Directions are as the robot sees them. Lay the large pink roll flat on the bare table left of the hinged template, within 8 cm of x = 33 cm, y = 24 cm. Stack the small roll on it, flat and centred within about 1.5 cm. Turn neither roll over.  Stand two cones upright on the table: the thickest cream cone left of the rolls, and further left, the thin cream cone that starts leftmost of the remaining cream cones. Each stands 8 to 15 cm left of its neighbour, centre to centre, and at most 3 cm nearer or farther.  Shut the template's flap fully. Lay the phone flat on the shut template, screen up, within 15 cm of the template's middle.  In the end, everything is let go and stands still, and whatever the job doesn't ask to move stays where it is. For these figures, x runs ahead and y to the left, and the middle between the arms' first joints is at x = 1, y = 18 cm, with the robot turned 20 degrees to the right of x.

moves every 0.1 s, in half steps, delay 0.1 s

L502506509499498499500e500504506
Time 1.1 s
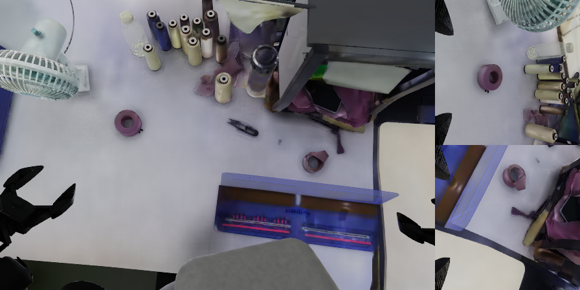C575 R622701265482584552595500533093e600677169 L403699288537557573589503454092e427682176

L506520533500492494500e502512520
L516538564499486490500e505524541
L530558589495484486500e507534564
L549570607492484486500e509538581
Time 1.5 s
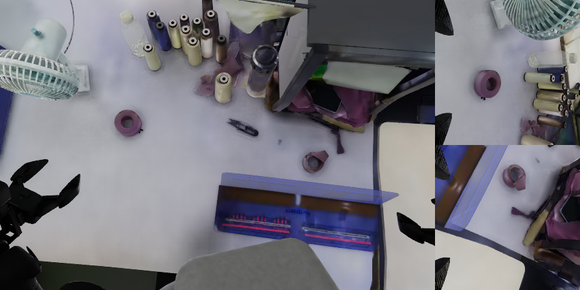C575 R622701265482584552595500533093e600677169 L404707299532557576593497463092e428686183

L566576616489482488500e513536591
L579576615486484494500e514532598
L585570607482488501500e514524601
L585558593481492506500e513518600
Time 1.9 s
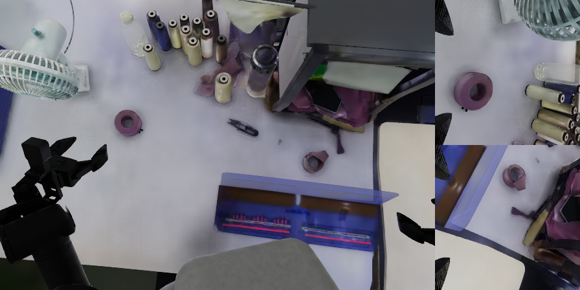C575 R622701265482584552595500533093e600677169 L414721318524563574597491476092e430691198

L577542578484496512500e515510590
L561530558485496516500e514504574
L546518542489498515500e509500557
L530508524495500510500e506500533
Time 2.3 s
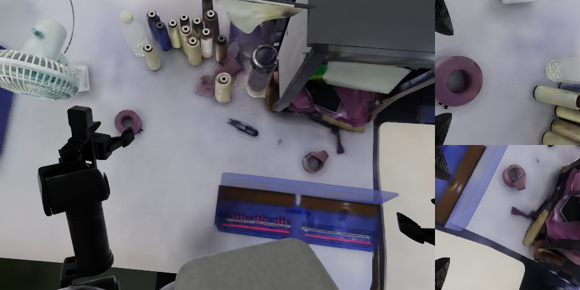C575 R622701265482584552595500533093e600677169 L427730333513573567598498483092e433694215

L511504509e502500514
hold
hold
hold
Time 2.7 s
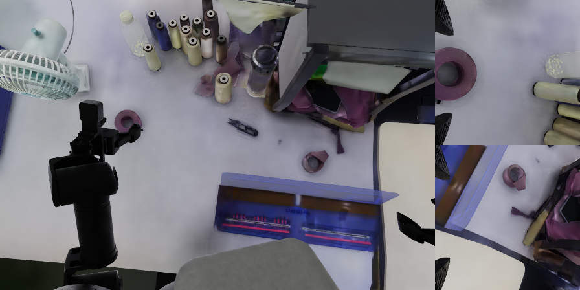C575 R622701265482584552595500533093e600677169 L429730334512574566598500483092e434694218

hold
L501512504
L502522509
L505528509
L504520504
L503520506
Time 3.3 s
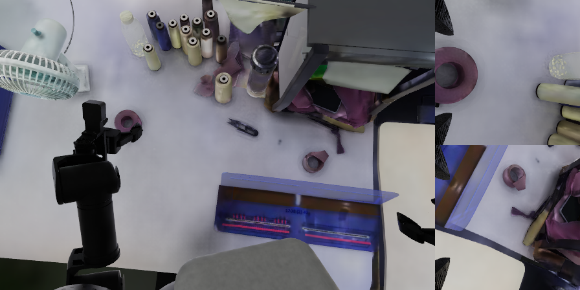C575 R622701265482584552595500533093e600677169 L429735335511574566599500483092e435694218

L504524510e490498501
L504530510e489498502
L497528508
L501522504
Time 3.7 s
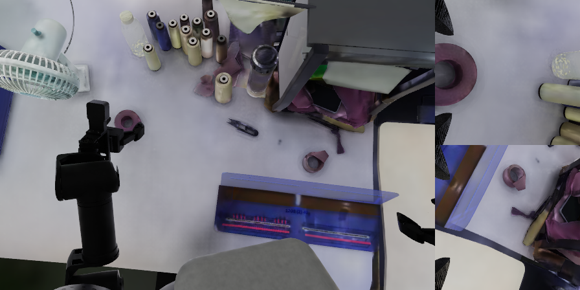C575 R622701265482584552595500533093e600677169 L429740337511574566599501483092e434694218

L504520507
L505524512
L505522509e487496504
L506512503499502499460e484496501
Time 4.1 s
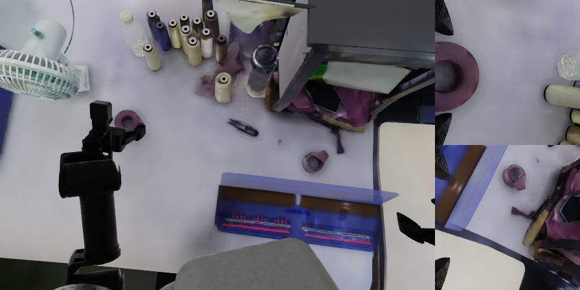C575 R622701265482584552595500533093e600677169 L430744339512574566599500483092e434694218

L497502500500502500460
L501500499500500500460
L501500501500500500460
L501500501500500500460
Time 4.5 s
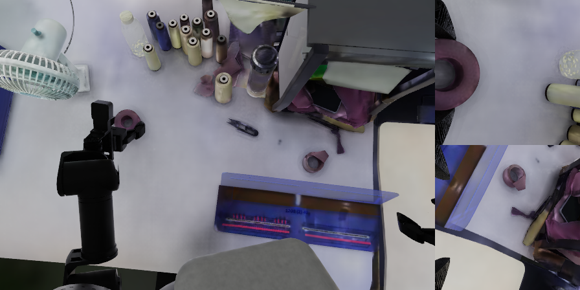C575 R622701265482584552595500533093e600677169 L430745339512574566598500483079e433693219

L503500500500500500460
L504480496
L507458493
L516438485
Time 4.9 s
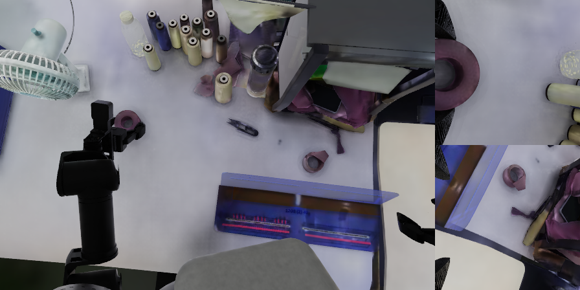C575 R622701265482584552595500533093e600677169 L430741338511575565599500483079e433693218

L524428476
L534436466e494500484
L539448459e498502477
L531464463
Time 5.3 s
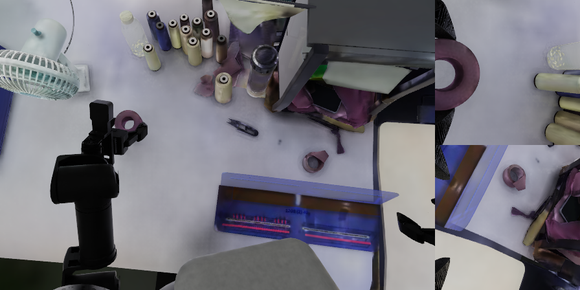C575 R622701265482584552595500533093e600677169 L436729331511575565599500483079e433693217

L527472473
L516486485
L504494496
hold
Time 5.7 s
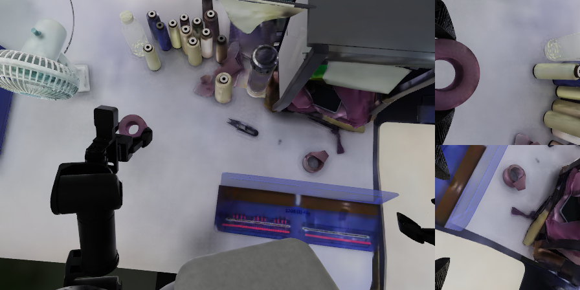C575 R622701265482584552595500533093e600677169 L440726328512574566598500482079e433694214

hold
L509504492501508501490e491498484
L540514466505528506490e467492449
L587530429505554509490e440478411
L631548377498572507490e424462391
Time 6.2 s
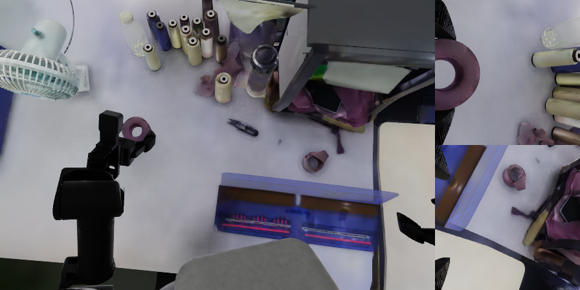C575 R622701265482584552595500533093e600677169 L448727322522572565593504464079e427691205

L653552335493580501490e423448392
L642542323490574495490e433444409
L594528365490548495490e454458441
L538514438494520500490e481480477
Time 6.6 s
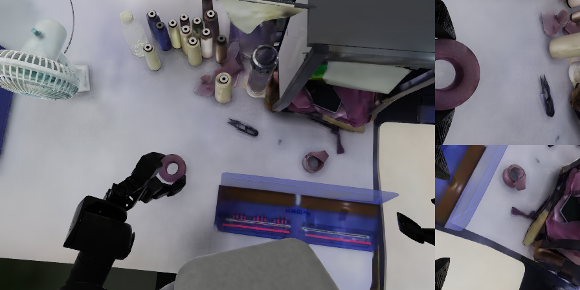C575 R622701265482584552595500533093e600677169 L475735292550574544566500425079e416684190

L511502485
hold
hold
hold
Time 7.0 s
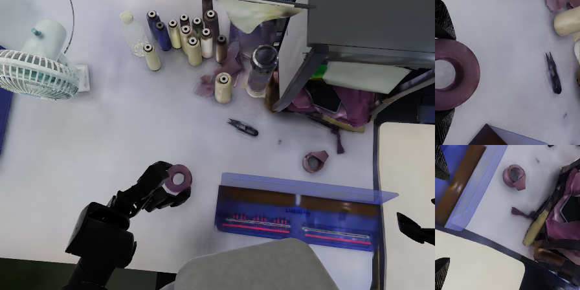C575 R622701265482584552595500533093e600677169 L476736290551575543564500423079e414682187

hold
L500510500
L499522501
L496534498
L499526499
L497526497
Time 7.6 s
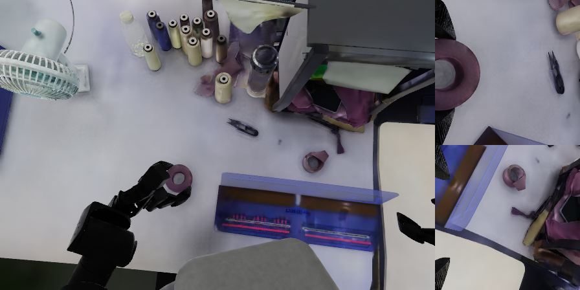C575 R622701265482584552595500533093e600677169 L476740290551575543564500423079e414682187

L499528499
L497528497
L499516499499498499514
L499506499499498499514
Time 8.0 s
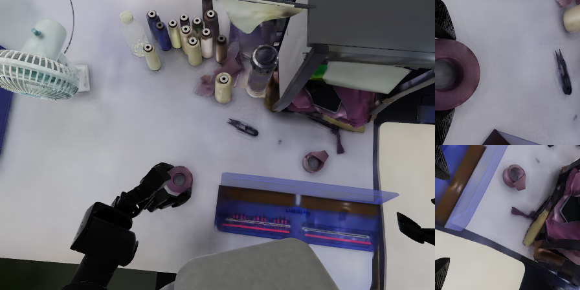C575 R622701265482584552595500533093e600677169 L476744290551574543564500423079e415682186

L499502499500500500512
L496502501500500500507
L496502501
L496502501
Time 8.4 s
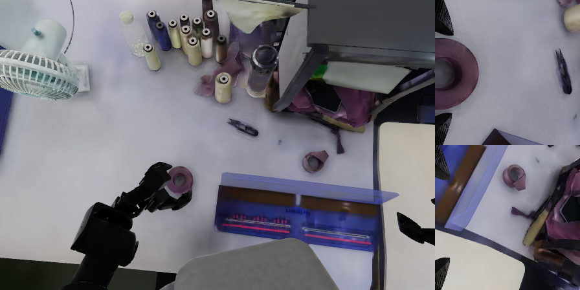C575 R622701265482584552595500533093e600677169 L476744290552574543564500423092e415682186

hold
hold
L500480503
L503458506
L510430523
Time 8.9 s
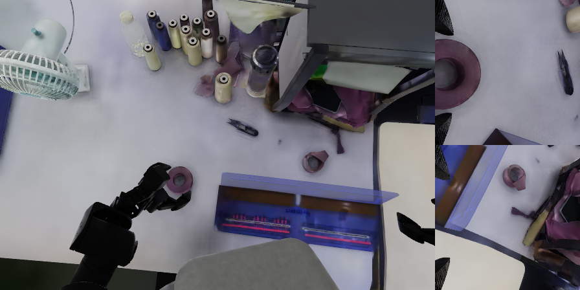C575 R622701265482584552595500533093e600677169 L475741290551575542564499423092e415682188

L514420533
L522422545
L528430548
L525444542
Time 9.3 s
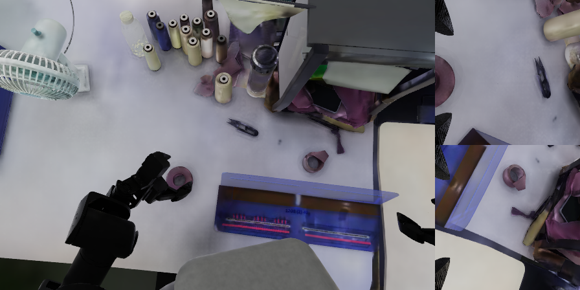C575 R622701265482584552595500533093e600677169 L478727297551575542565499424092e414685198

L520456533
L512478516
L508490506
L504498499
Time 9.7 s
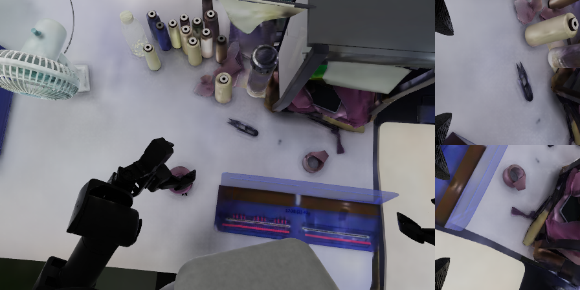C575 R622701265482584552595500533093e600677169 L480722302551574543564500423092e415687207

hold
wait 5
L502502511500498500500e505504509
L509504546503496497500e518510532
L522504592506492495500e536518562
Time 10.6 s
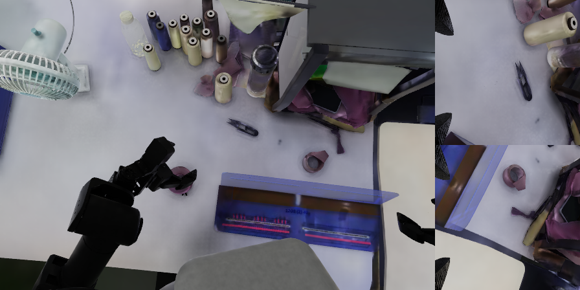C575 R622701265482584552595500533093e600677169 L482722305552574544565500424092e418688212

L534500629506490492500e551518594
L550486649507490490500e562510617
L560472657509492492500e567498626
L567460650509496492500e567486623
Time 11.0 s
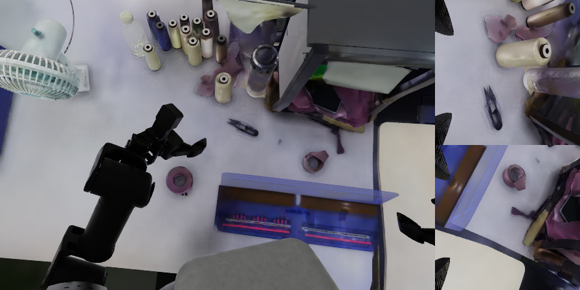C575 R622701265482584552595500533093e600677169 L490720333552569550570500428092e427689230

L567454632507498493500e559476612
L554456600506498495500e547472587
L536468562e530480554
L516488526e513490523
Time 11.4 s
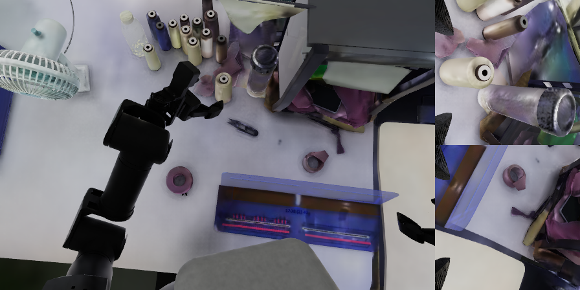C575 R622701265482584552595500533093e600677169 L501712353554565554570500429092e436686247

L504498507
hold
hold
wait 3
L507508505500500500482
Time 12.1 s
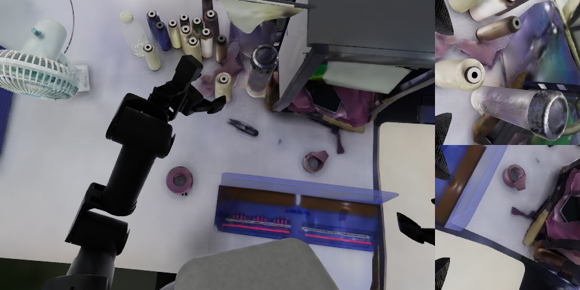C575 R622701265482584552595500533093e600677169 L501712354554565554571500429092e438685249

L512518510500500500482
L516524512500500500485
L511516509500500500493
L511516509
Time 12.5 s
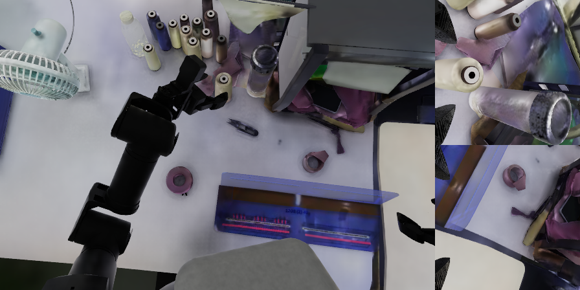C575 R622701265482584552595500533093e600677169 L504716356554564554570500429074e439685250

L512518513e497494508
L514524512e497492511
L511522512
L512524513
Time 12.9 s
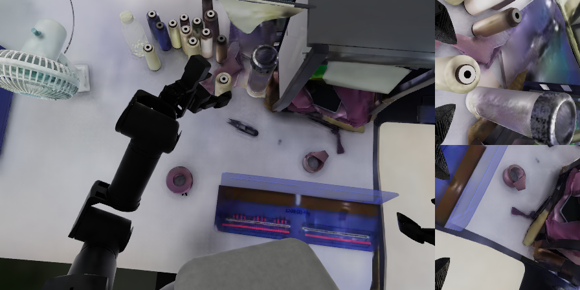C575 R622701265482584552595500533093e600677169 L506719359554564554571500429074e440684251

L511516509
L511518509
L512518513e498492513
L515524513e497490514
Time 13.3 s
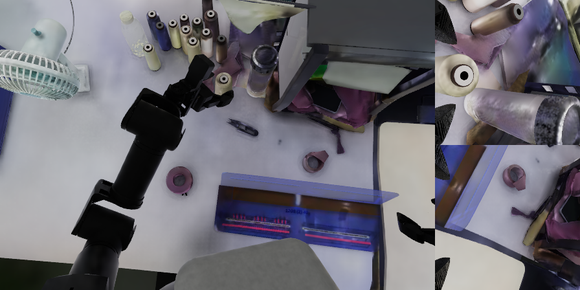C575 R622701265482584552595500533093e600677169 L509723361555564554570499429074e441683252

L507518510
L503510503499500501460
L503502500500500500460
L503500500500500500460
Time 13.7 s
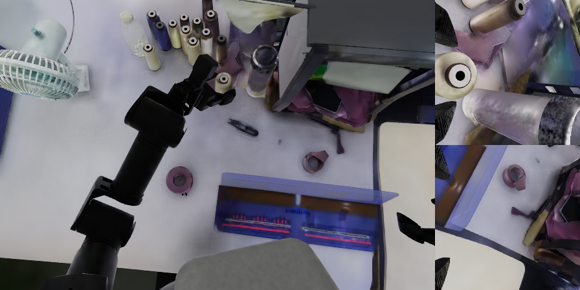C575 R622701265482584552595500533093e600677169 L510725362554564554571500429050e441682254

L500500500500500500460
L500500497500500500460
L500502497500500500460
L486480485
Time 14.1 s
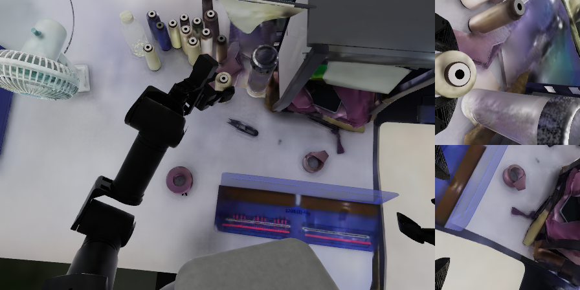C575 R622701265482584552595500533093e600677169 L510725362554564554571500429050e440683253

L471460472
L454442461
L444438451
L449446457e447500478
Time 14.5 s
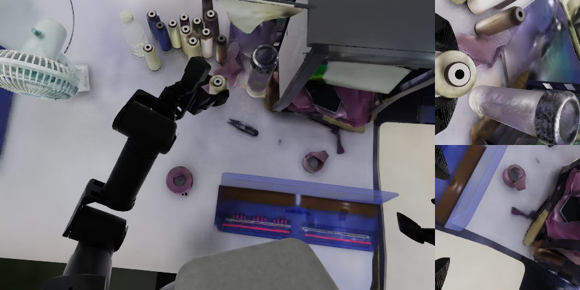C575 R622701265482584552595500533093e600677169 L503716354554565553570500429050e434683250

L462458467e455496484
L475478485
L489492497
hold
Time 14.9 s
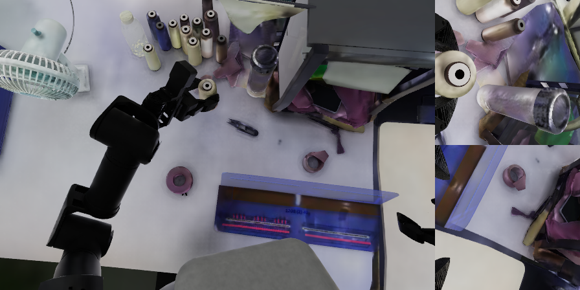C575 R622701265482584552595500533093e600677169 L498711350554564554570500429050e428683247

hold
L497498497500500497490e499502493
L495498488500502492490e497512476
L491498476501502483490e495522453
L480498464502502476490e493530428
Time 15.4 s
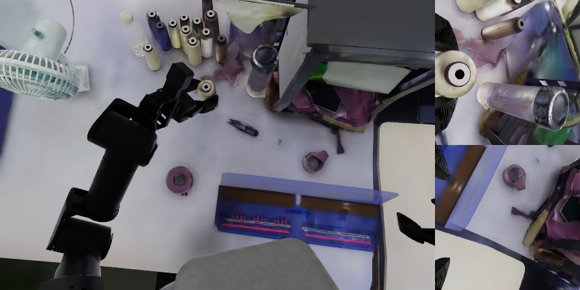C575 R622701265482584552595500533093e600677169 L497711348558562553570497428050e428685244

L462498450504502475490e491532405
L438502435507502478490e489530385
L417506419506504483490e489522369
L398512401506504492490e486510361
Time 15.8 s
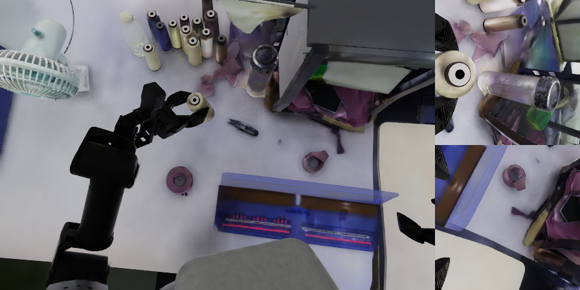C575 R622701265482584552595500533093e600677169 L487710335570548553565488425050e426690221

L386514388507504499490e485496354
L382522372505508509490e486482355
L383526361501510518490e487468362
L393524357496512522490e487458373
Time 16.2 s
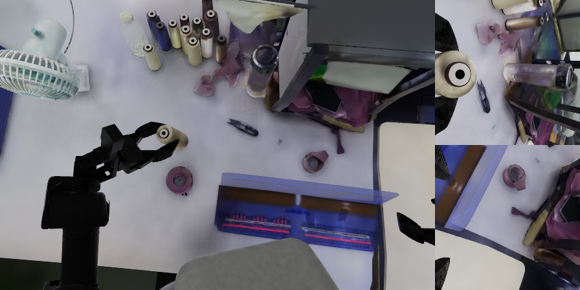C575 R622701265482584552595500533093e600677169 L468712313572548550560493420050e423689197

L408520364495514524490e490454392
L424518379492514524490e492454412
L443512406492512521490e494462437
L464506443495508513490e497476462
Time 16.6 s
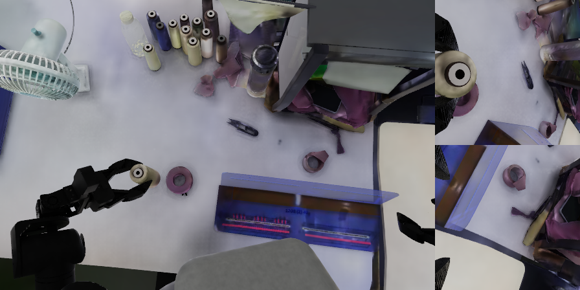C575 R622701265482584552595500533093e600677169 L451716285567562539551500414050e421681177

L485502478497502506490e499490484
L496500493
hold
hold
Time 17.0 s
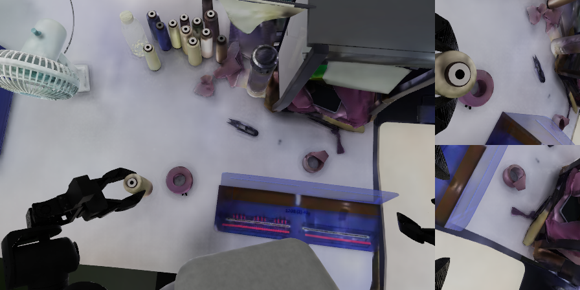C575 R622701265482584552595500533093e600677169 L449716283566564538550500413050e421678174

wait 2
L499512499
L500524500
L500532500
L501524499e478484493
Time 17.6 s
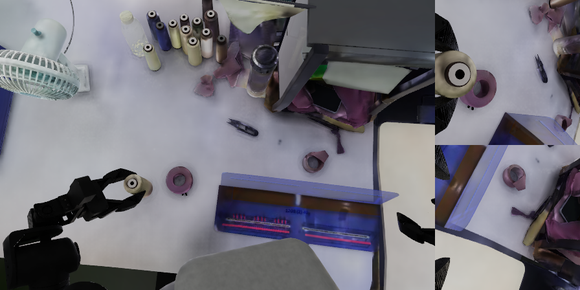C575 R622701265482584552595500533093e600677169 L449720283566565538550500413050e421678173

L501524499e472482493
L500528494
L503526497
L501514499500502500534
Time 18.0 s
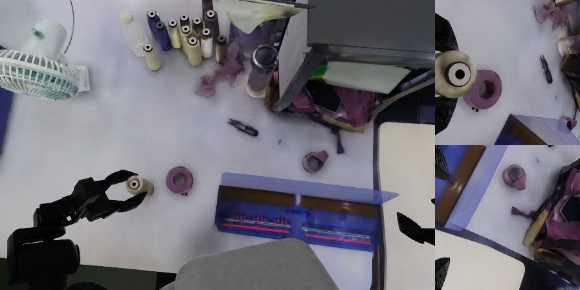C575 R622701265482584552595500533093e600677169 L449724282566565538550500413050e418676173

L501506499500500500534e492494500
L500502500500500500531
L501502499500502500516
hold
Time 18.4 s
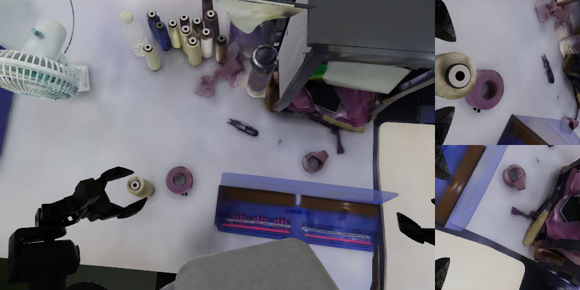C575 R622701265482584552595500533093e600677169 L448725283566565538550500413081e417675172

hold
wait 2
L493474495
L486446491
L476418503501496501500
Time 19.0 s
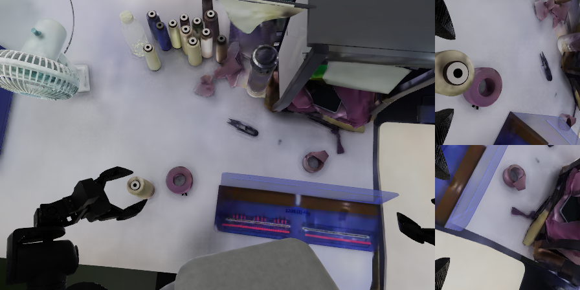C575 R622701265482584552595500533093e600677169 L448720281567564537549499413084e416675173

L472404514501494501500
L482414552503488503500e464508547
L492432583503484503500e458520579
L501448575504488502500
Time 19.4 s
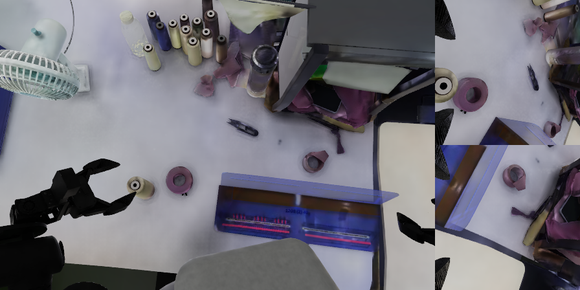C575 R622701265482584552595500533093e600677169 L444705290563565542557498418084e411676179

L506458560503492500500
L504478531
L502488511
hold
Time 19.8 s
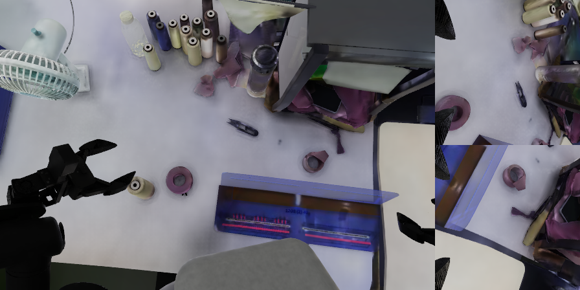C575 R622701265482584552595500533093e600677169 L445700297561565545560499420084e408678189

hold
L500500508501498499500e503504503
L499504531504492496500e505510514
L497510562506486492500e509518533
L499514588505480487500e512526554
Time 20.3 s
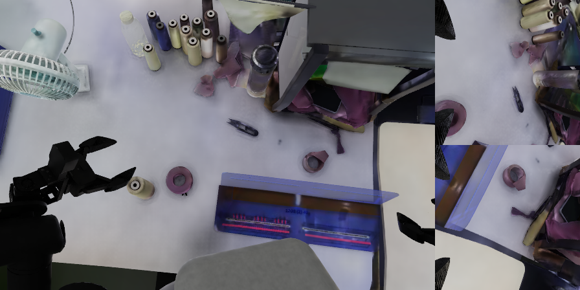C575 R622701265482584552595500533093e600677169 L444701303561562550564500423084e409680193

L499518612505476485500e515528573
L503522628505474485500e519528586
L507528638502472485500e521524597
L514530642499472487500e524518606
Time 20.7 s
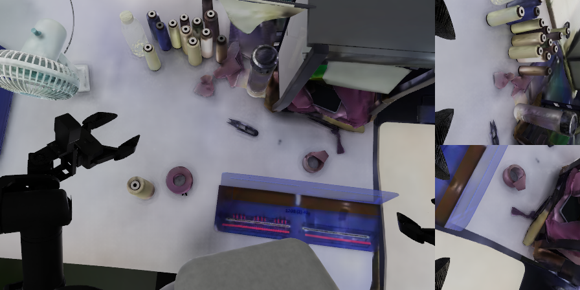C575 R622701265482584552595500533093e600677169 L444705329555554564578495437084e412685208

L518530644498472491500e525510613
L521528638496474496500e525500616
L520526628492474500500e523488614
L518522617491476505500e524480611
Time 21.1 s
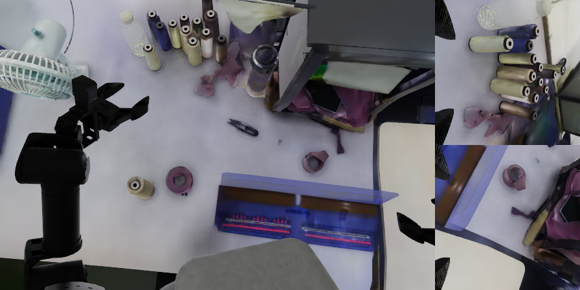C575 R622701265482584552595500533093e600677169 L446712356542555572589491455084e416685229

L514514604493480510500e523472601
L510510588491482511500e522468592
L504504572492484512500e518466579
L500498557495486513500e516470562
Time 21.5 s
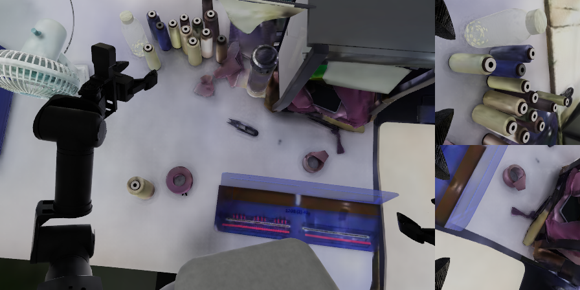C575 R622701265482584552595500533093e600677169 L446714375527562574595496469084e420680247

L495498539495490510500e511476544
L499498523497496506500e506484527
L498500510e502492511
hold
